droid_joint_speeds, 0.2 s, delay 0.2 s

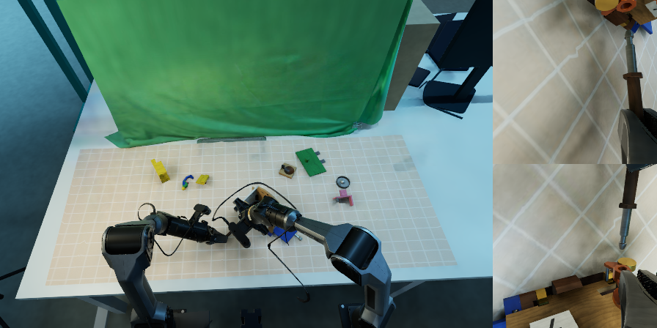R joints 50 111 -77 -3 36 -85, 306 49 75, 29 28 -91, 63 66 41, 6. L joints -2 106 -40 -70 60 88, 253 123 42, -3 -81 -59, -50 -50 71, 8. Camera -112 33 1027, 56 0 -83, -2 -100 -2

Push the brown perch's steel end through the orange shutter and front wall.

[-0.04, 0.00, 0.00, 0.03, -0.01, -0.06, 1.00, 0.00, 0.00, 0.00, 0.00, 0.00, 0.00, 1.00]
